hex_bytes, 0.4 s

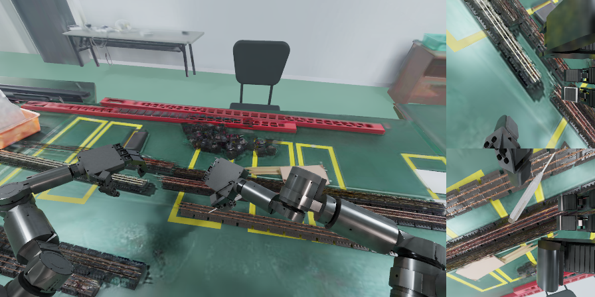R 12 584 446, 28 94 18, 32 8 -94, 57, tips -59 -58 142, -73 -123 140, -49 -141 138, -6 -90 64. L -349 574 488, -3 100 -7, 35 7 93, 89, tips -60 65 140, -78 164 130, -57 191 129, -11 105 32. Base. Camera 697, 0 66 75, 100 0 0

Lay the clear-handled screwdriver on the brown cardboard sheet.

7F2808A397F37E78079277FF7D97E981782A7EC81A8347EA8008008008008008008008008004DB800800800800800800800800800800800800800800800
